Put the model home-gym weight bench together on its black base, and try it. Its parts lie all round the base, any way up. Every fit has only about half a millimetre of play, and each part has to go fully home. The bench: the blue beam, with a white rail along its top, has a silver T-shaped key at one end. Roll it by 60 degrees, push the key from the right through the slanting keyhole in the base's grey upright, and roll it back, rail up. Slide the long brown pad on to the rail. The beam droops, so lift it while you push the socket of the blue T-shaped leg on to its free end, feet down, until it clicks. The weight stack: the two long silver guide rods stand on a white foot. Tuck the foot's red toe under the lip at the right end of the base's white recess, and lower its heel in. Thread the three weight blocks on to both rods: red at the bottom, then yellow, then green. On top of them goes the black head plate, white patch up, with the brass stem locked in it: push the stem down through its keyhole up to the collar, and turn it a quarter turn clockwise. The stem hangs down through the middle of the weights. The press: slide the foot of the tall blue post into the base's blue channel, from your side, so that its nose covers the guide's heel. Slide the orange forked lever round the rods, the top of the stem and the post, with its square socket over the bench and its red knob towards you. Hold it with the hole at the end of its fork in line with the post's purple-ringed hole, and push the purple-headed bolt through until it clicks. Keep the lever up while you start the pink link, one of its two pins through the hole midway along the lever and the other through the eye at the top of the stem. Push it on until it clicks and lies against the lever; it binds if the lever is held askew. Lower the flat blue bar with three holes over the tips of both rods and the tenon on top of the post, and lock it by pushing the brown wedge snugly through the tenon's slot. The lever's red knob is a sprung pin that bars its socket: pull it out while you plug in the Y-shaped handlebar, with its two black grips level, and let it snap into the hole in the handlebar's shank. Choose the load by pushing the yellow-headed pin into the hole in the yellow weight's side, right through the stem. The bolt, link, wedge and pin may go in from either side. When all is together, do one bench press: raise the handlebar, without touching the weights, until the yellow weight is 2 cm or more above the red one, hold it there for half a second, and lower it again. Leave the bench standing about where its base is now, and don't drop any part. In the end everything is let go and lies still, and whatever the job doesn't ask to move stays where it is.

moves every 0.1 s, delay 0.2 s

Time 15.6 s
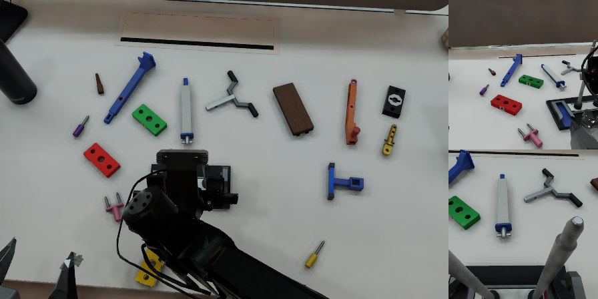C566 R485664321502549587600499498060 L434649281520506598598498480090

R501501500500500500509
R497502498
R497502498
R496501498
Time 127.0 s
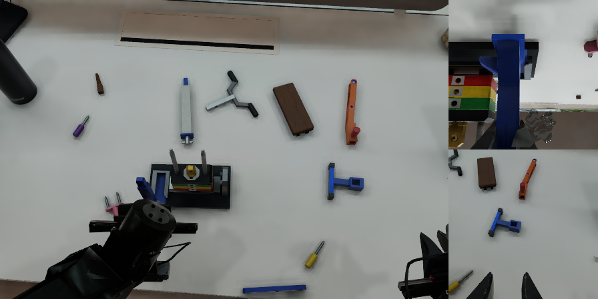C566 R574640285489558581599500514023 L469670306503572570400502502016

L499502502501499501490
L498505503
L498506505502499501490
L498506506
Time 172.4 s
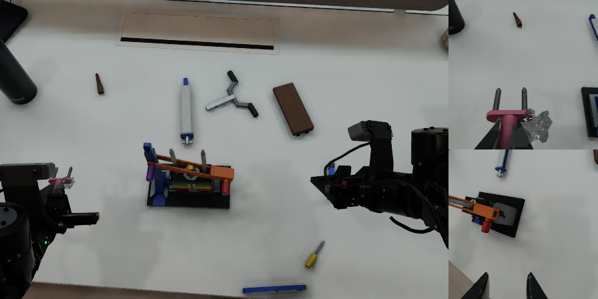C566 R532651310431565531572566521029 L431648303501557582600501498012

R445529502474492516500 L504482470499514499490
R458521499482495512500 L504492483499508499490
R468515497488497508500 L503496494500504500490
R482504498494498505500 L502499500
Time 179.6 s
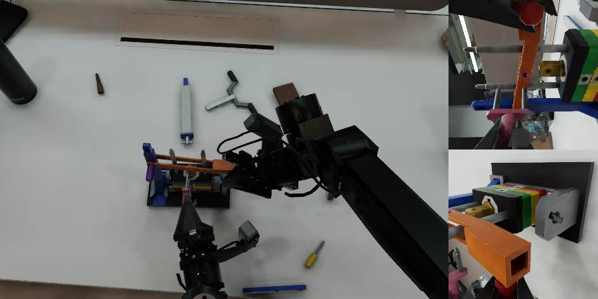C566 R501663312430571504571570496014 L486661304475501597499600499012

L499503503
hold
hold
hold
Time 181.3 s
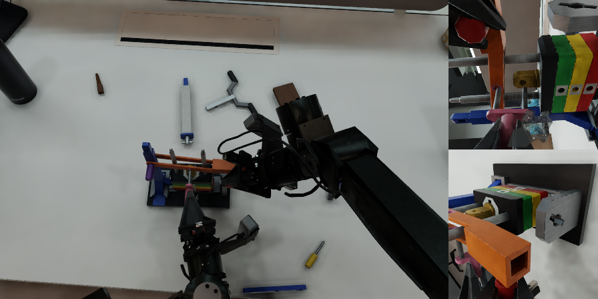C566 R501664312429570504570571497014 L485664308475501597495600498012

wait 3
L500499500
hold
L500499500
L500499503
L500500506
L501500508
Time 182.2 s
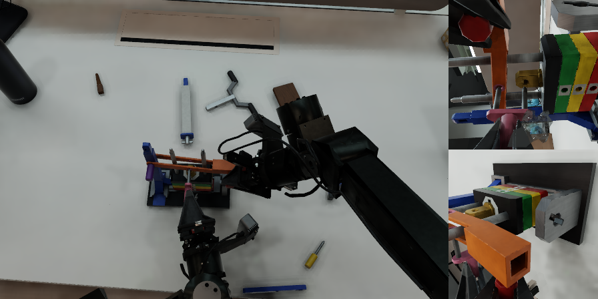C566 R501664312429570504570571496014 L485663308475501597495600498012

L501500508501501499490
L501500507
L501500507
L501500508501500498490
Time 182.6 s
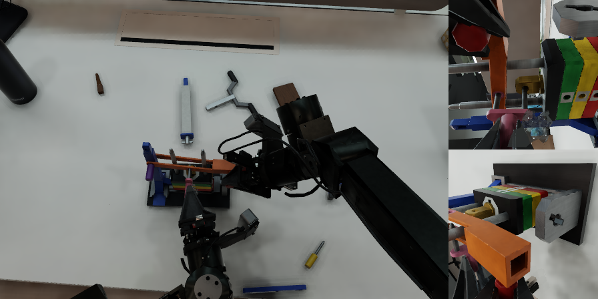C566 R501664312429570504570572496014 L485663311475501597495600498012

L501500507
L501500507
L502500508
L502500508
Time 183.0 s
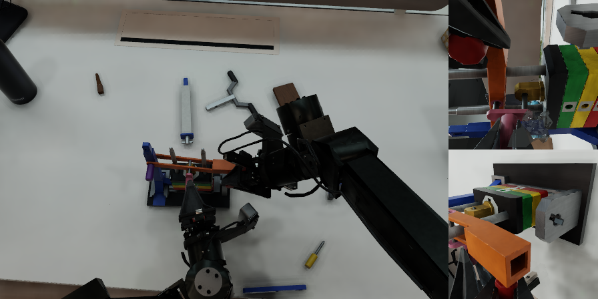C566 R501664312429570504570572496014 L485664313474501597496600498012

L501500508
L501500505
L501500503
L501500503
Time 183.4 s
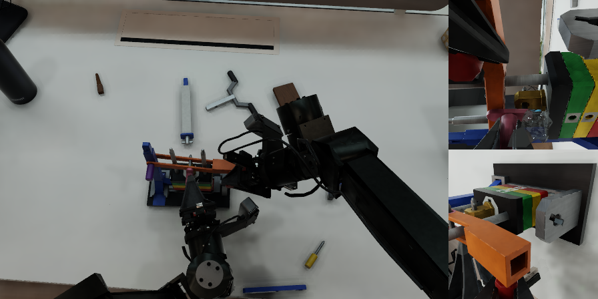C566 R501664312429570504570572496014 L485664315474501597496600498012

L502500503
L502500502
L501500502
L502500501
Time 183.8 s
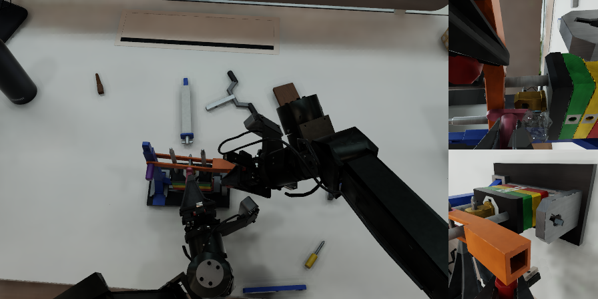C566 R501664312428570504570572497014 L485664315474501597497600498012

L502500501
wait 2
L501500500
L500500500500500500490
L500500500500500500514
L500500500500500500512
L500500499500500500509
L497501496
L496501497
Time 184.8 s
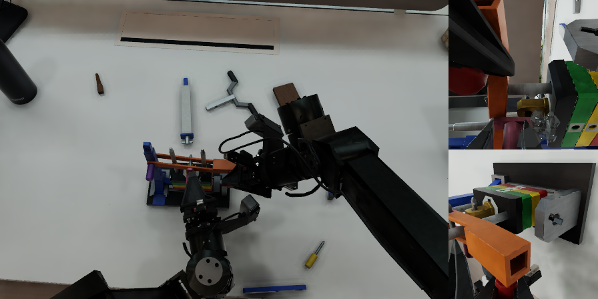C566 R501663312428570504570572496014 L486663316476500597497600499022

L496501497
L500501492
L502500488
L504499488
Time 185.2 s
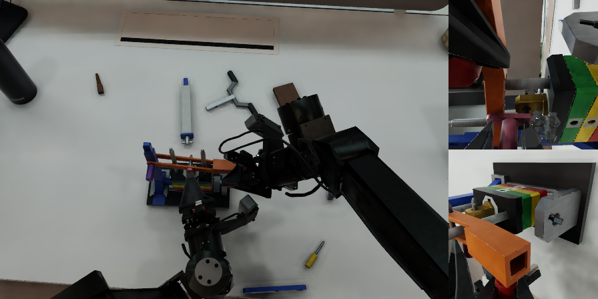C566 R501663312428570504570572496013 L485664315474501597497600499023

L502498492
L501498493
L501498493
L502498492
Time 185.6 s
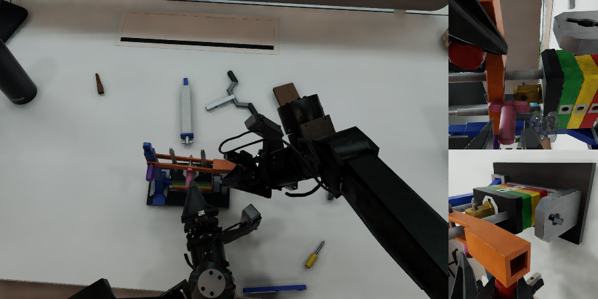C566 R501663312428570504570572496014 L486664312474501597497600498023

L502498492
L501498492
L501498495
L500498498
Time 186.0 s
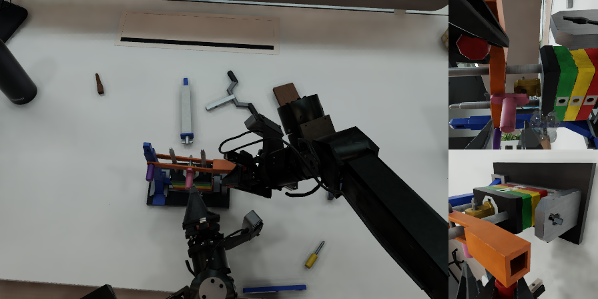C566 R501663312428570504570572496014 L487664309474501597497600499023

L500498499
L500498500
L500498500
L500498500
L500498500
hold
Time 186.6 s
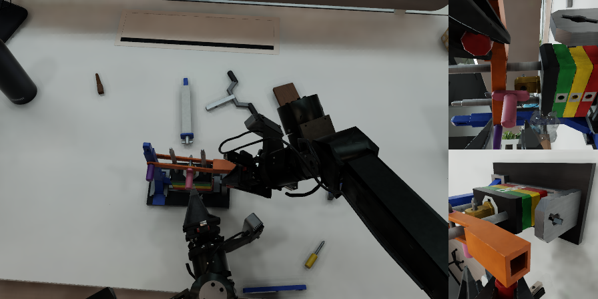C566 R501664312428570504570572496014 L487664308474501597497600499023

hold
hold
R500500500500501500514
R500500500500501500514
R500500500500500500511
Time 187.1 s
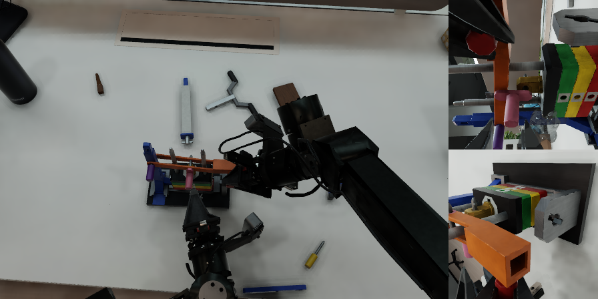C566 R501664312429570504570572496015 L487663308474500597497600499023

hold
hold
hold
hold
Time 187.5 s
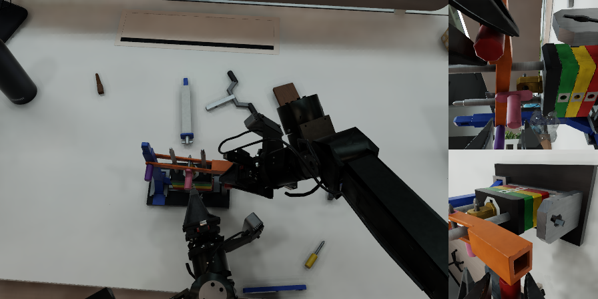C566 R501663312428570504570572497026 L487664308474501597497600499023

R507495499
R513488499
R517483499
R517481500
R510488498
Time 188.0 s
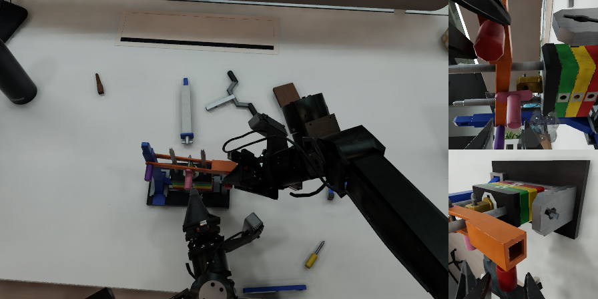C566 R505660312429570504570571496026 L487663308474500597497600499023

R503495498
R499498498
R499498499
R499498499
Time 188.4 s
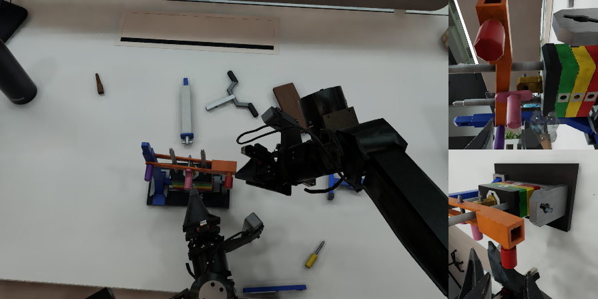C566 R508658312429570504570571496026 L487663308474500597497600499023

R499498499
R499498499
hold
hold
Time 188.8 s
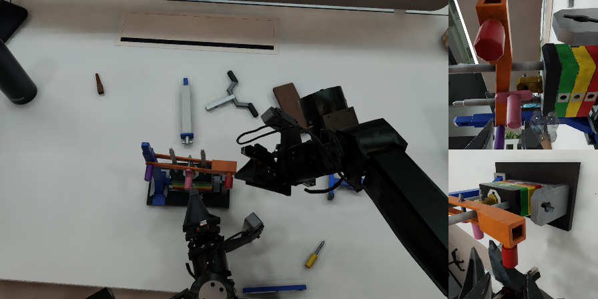C566 R507658312429570504570571496026 L487663308474500597497600499023

L500489495
L501478490500501498500
L492461497501503494500
L483454508501504491500
L472453523500506486500
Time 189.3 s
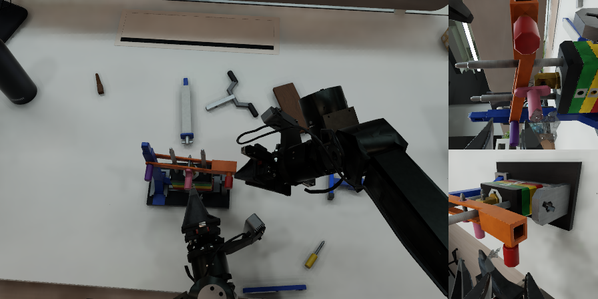C566 R507657311428570504570572496026 L486655306476501597500600499023

L466459530498508483500
L457469529495509478500
L452475525492510474500
R503498492504494494500 L446483512488508468500
